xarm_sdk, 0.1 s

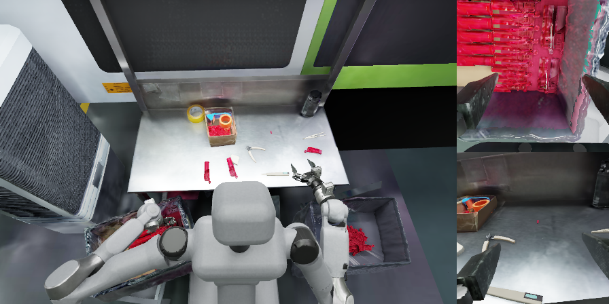R 417 -325 172, 92 28 -27, 29 -96 0, 88. L 159 371 -66, 5 2 -100, 34 -94 -1, 88. Camera -154 38 1262, 50 -1 -86, -1 -100 0
right.set_servo_cartesian([416.7, -325.1, 171.6, 179.6, -74.1, 17.3])
right.set_gripper_position(850)
left.set_servo_cartesian([158.9, 371.0, -66.4, -179.6, -3.0, 20.1])
left.set_gripper_position(850)

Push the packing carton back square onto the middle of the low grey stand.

left.set_servo_cartesian([156.2, 349.7, -76.4, -181.6, -2.4, 20.2])
left.set_gripper_position(636)
